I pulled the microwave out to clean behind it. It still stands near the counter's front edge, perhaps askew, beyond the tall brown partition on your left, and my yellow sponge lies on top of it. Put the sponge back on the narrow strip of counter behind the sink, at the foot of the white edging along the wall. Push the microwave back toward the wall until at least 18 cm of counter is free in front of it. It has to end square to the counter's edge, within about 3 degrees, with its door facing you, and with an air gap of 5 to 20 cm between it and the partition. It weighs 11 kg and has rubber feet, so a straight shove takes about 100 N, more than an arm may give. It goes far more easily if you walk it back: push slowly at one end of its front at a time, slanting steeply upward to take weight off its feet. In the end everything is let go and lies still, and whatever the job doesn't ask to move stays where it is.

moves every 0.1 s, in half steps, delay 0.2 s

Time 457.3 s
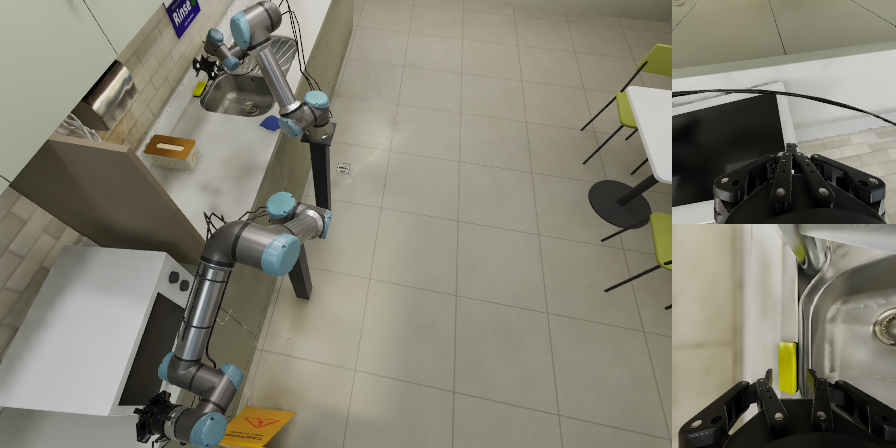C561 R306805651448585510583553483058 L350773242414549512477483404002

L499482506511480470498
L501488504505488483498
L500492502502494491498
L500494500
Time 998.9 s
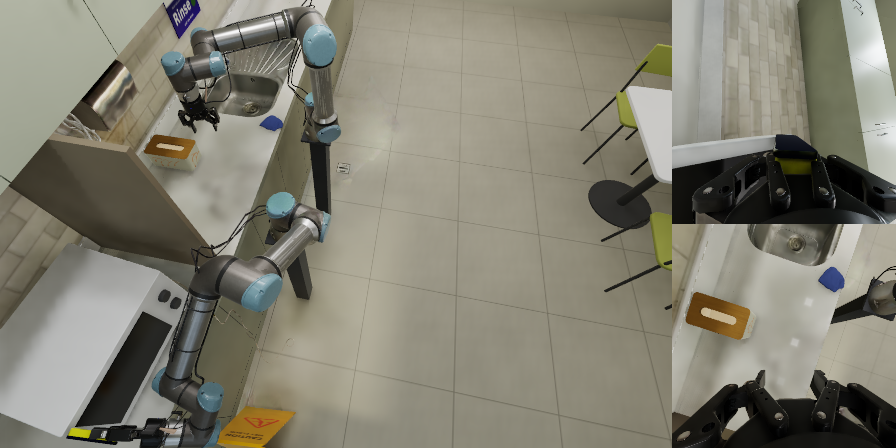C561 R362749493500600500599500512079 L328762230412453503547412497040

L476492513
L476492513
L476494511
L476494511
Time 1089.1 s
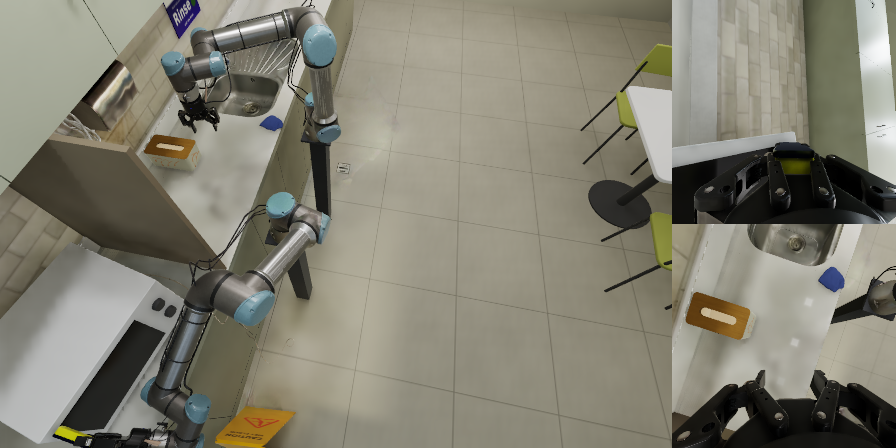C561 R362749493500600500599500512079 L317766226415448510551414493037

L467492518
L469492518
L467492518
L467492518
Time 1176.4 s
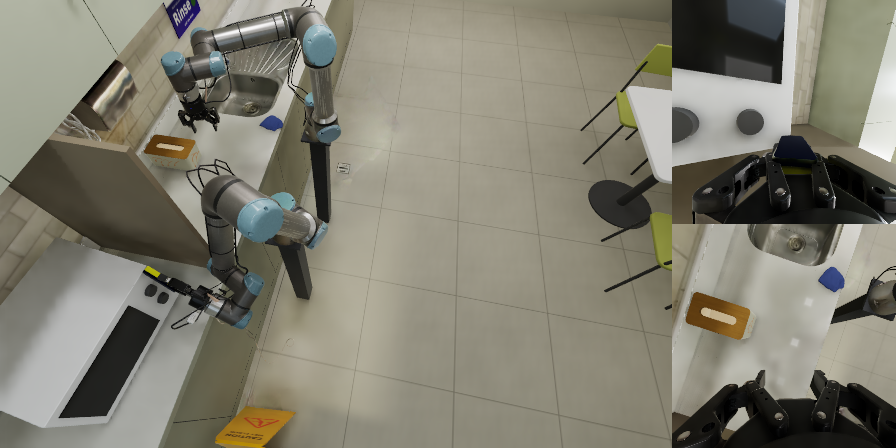C561 R362749493500600500599500512079 L347759340418454534542411481041

L488502502
L491500504
L491500504
L488502502
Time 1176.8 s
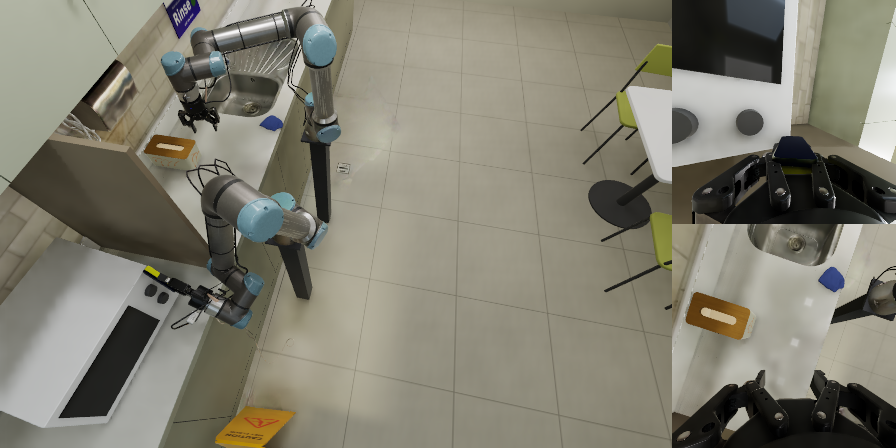C561 R362749493500600500599500512079 L347759340418454534542411481041

L488502502
L491500504
L491500504
L488502502
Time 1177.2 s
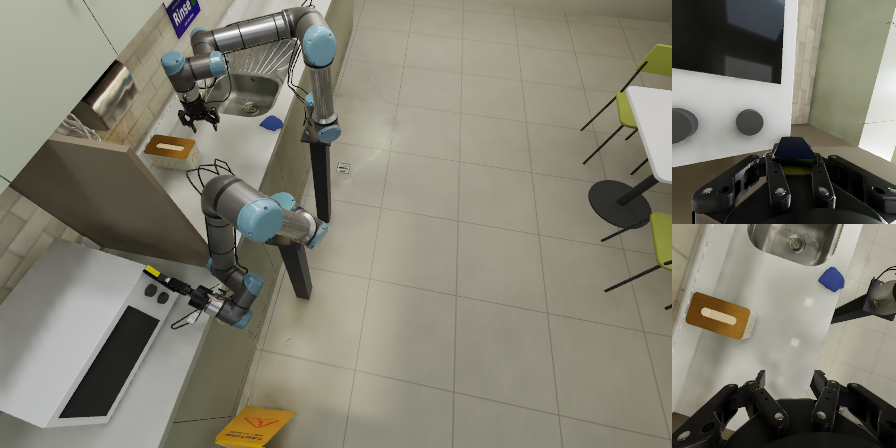C561 R362749493500600500599500512079 L347759340418454534542411481041

L490502502
L490502502
L491502504
L490502502
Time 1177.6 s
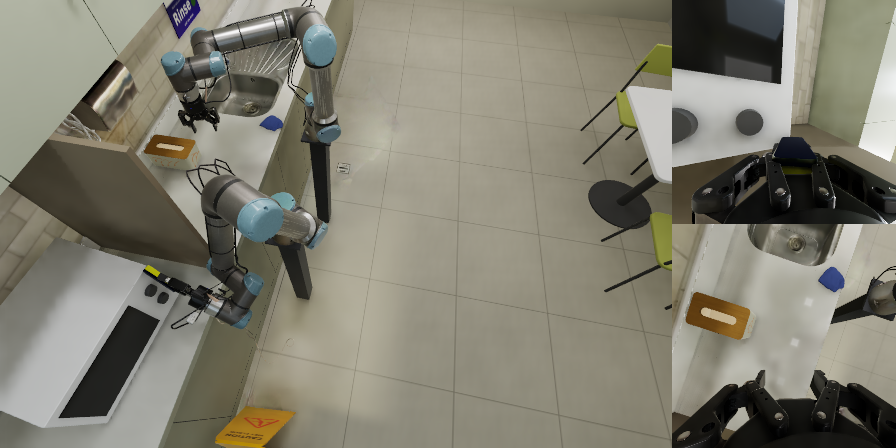C561 R362749493500600500599500512079 L347759340418454534542411481041

L490502502
L490502502
L491502504
L491502504
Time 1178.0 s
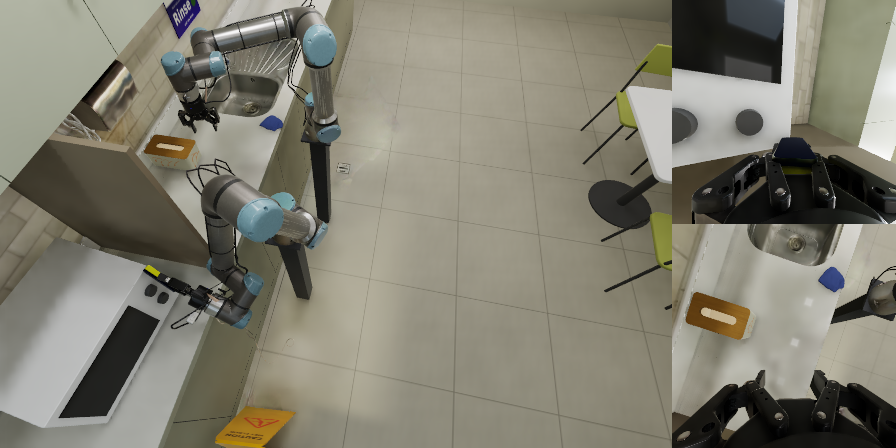C561 R362749493500600500599500512079 L347759340418454534542411481041

L490502502
L490502502
L492502503
L490502502
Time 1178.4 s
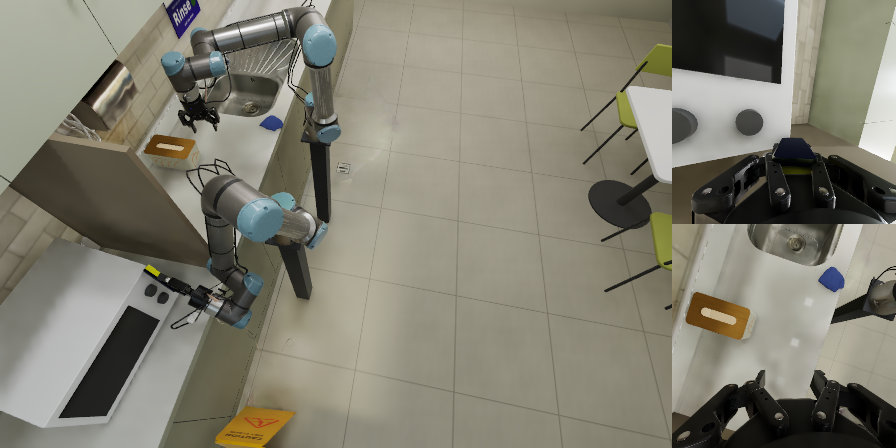C561 R362749493500600500599500512079 L347759340418454534542411481042

L490502502
L492502501
L492502503
L492502503
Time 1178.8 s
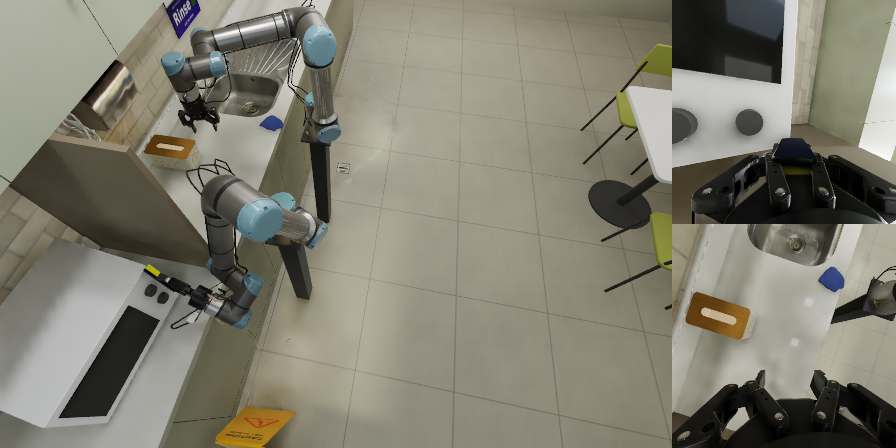C561 R362749493500600500599500512079 L347759340418454534542411482042

L490502502
L492502501
L492502501
L492502503
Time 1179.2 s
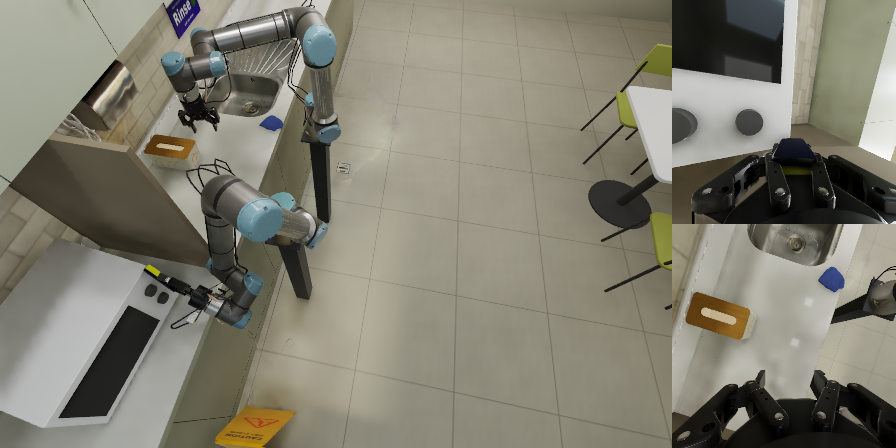C561 R362749493500600500599500512079 L347759340418454534542411482042

L490502502
L492502501
L492502501
L492502503
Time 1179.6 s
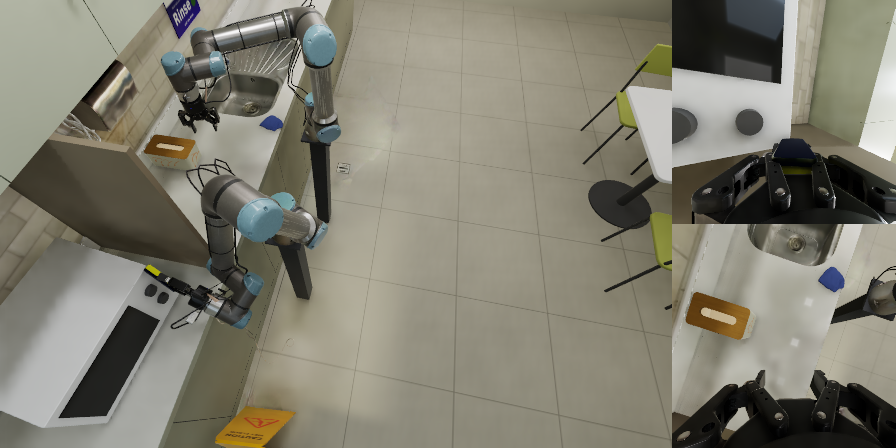C561 R362749493500600500599500512079 L347759340418454534542411482042

L492502503
L492502501
L492502501
L492502501
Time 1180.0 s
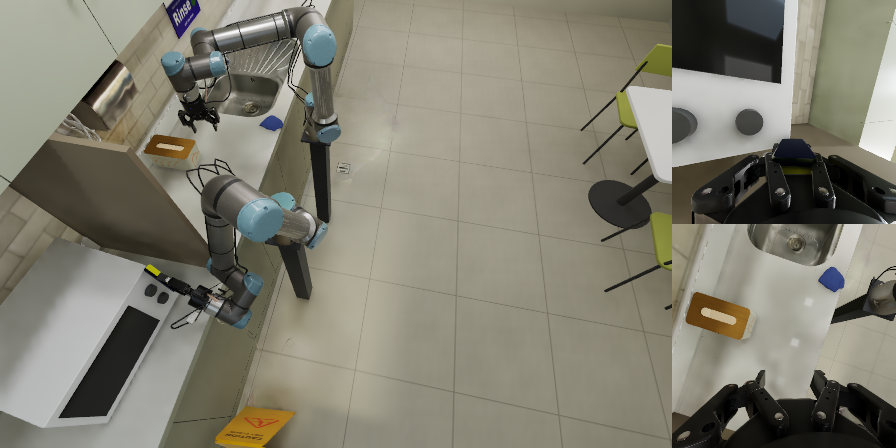C561 R362749493500600500599500512079 L347759340418454534542411482042

L492502503
L492502501
L492502501
L492502503
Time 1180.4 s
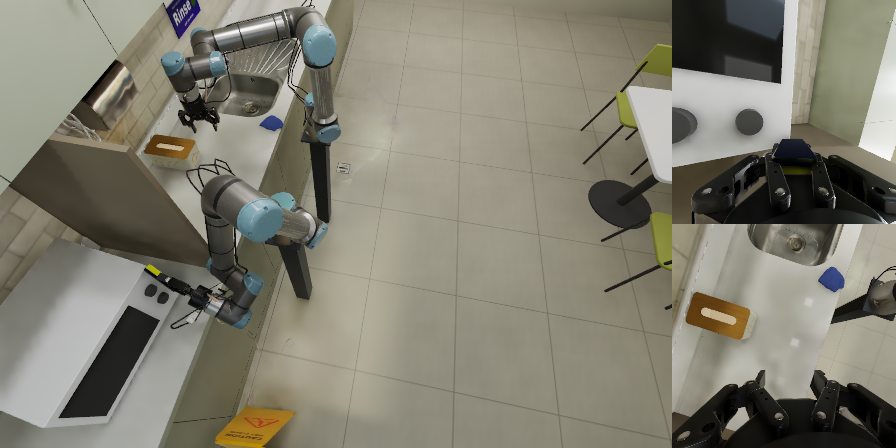C561 R362749493500600500599500512079 L347759340418454534542411482042

L492502503
L492502501
L492502501
L492502501
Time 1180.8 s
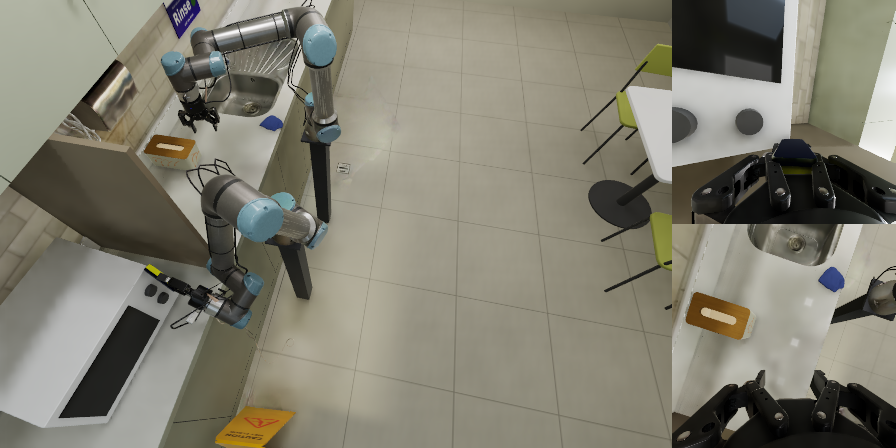C561 R362749493500600500599500512079 L347759340418454534542411482042

L492502503
L496500499
L501500496
L503500493
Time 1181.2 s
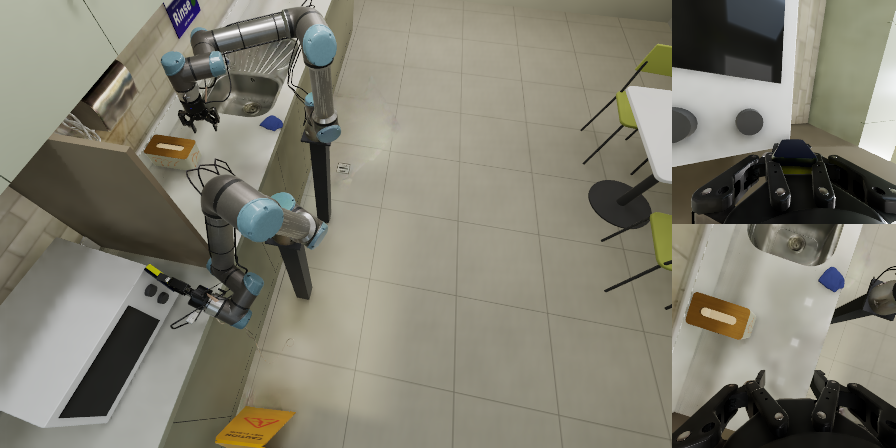C561 R362749493500600500599500512079 L347759340418454534542411481042

L506500491
L510500490
L510500488
L510500488
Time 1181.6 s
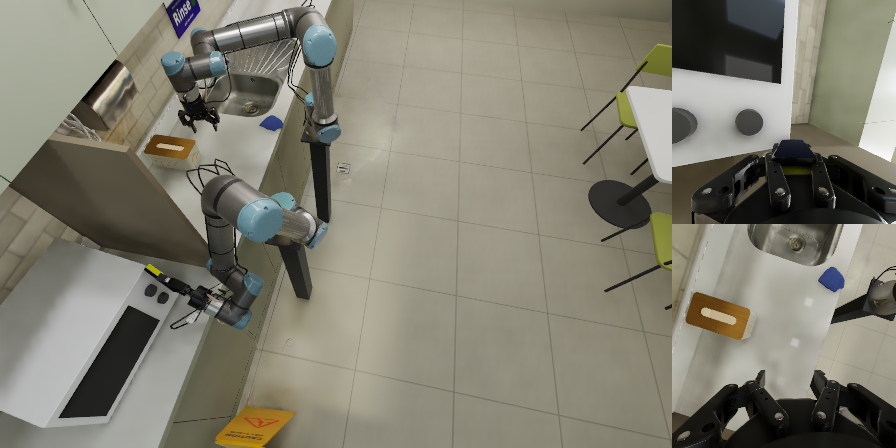C561 R362749493500600500599500512079 L347759340418454535542411481042

L510500490
L510500490
L508502490
L508502490
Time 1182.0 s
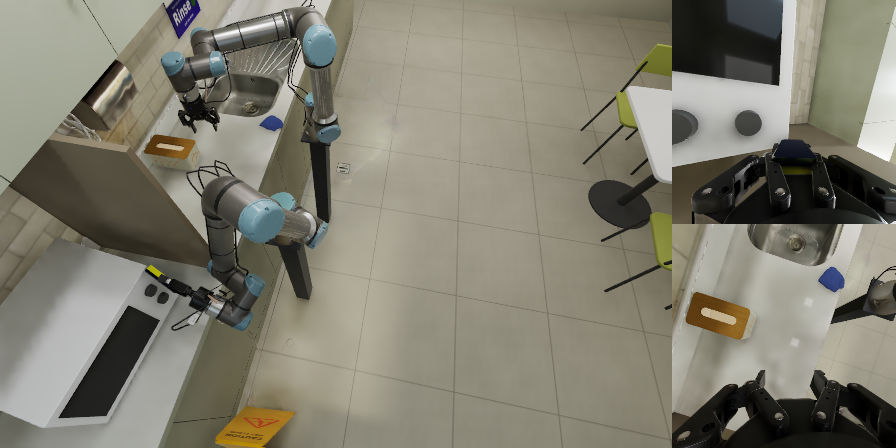C561 R362749493500600500599500512079 L348758339418454535542411481042

L509502492
L507500493
L505500493
L505500493
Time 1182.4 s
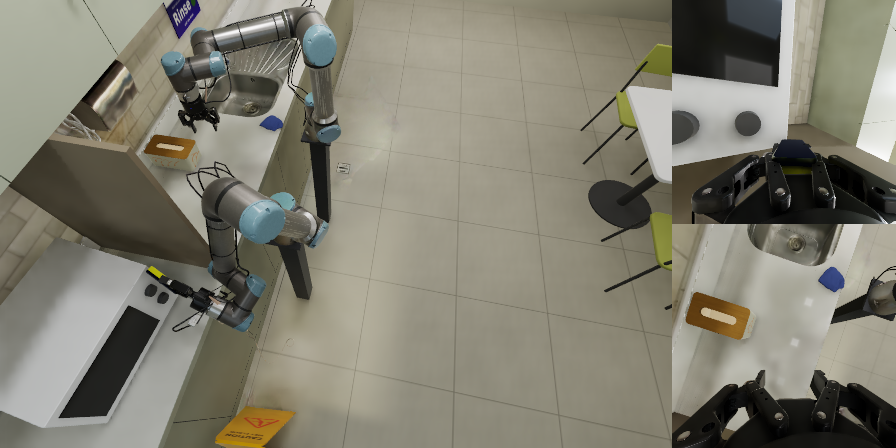C561 R362749493500600500599500512079 L349758338418454535542411481042

L505500493
L507502493
L507502493
L507502493
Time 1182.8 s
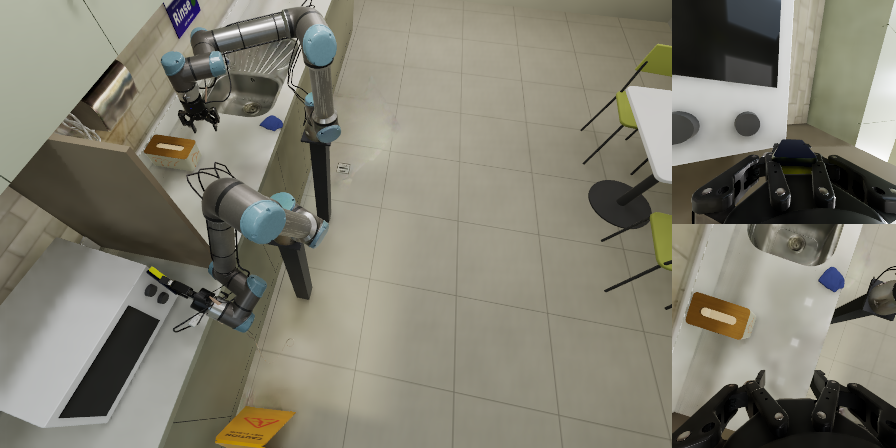C561 R362749493500600500599500512079 L350758337418454535542411481042

L507502493
L507500493
L505500495
L503500495
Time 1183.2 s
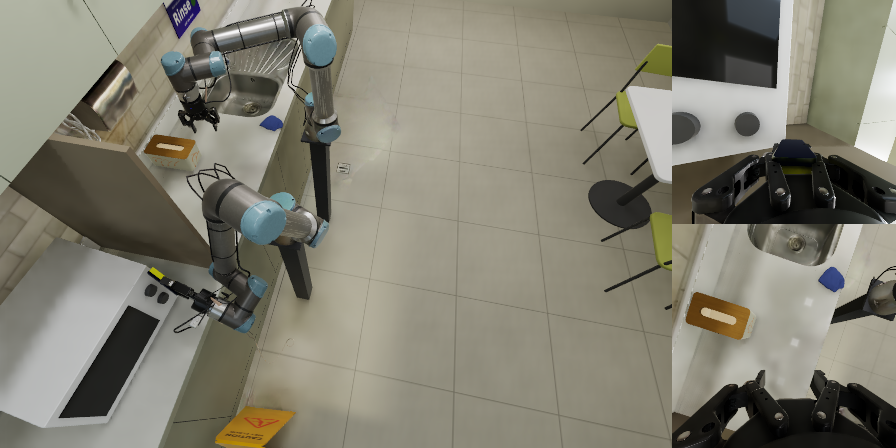C561 R362749493500600500599500512079 L351758337418454535542411481042

L503502495
L501502496
hold
hold
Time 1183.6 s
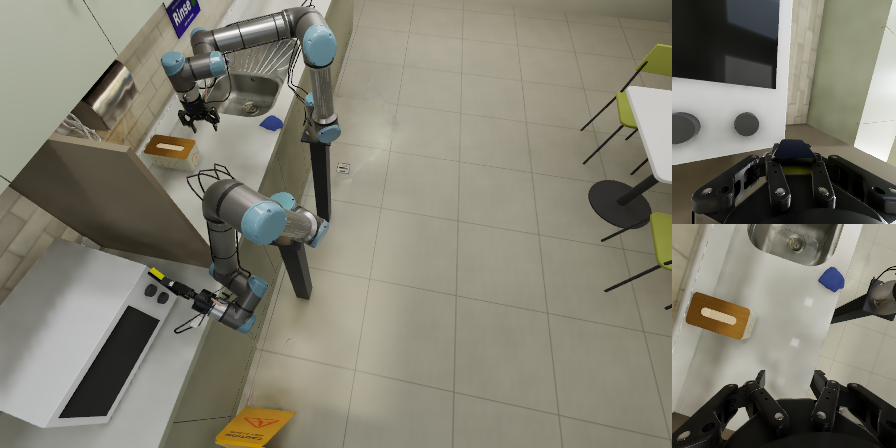C561 R362749493500600500599500512079 L351758336418454535542411481042

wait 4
L502498489
L502498477502498500490
L504496467
L505496458504496497490
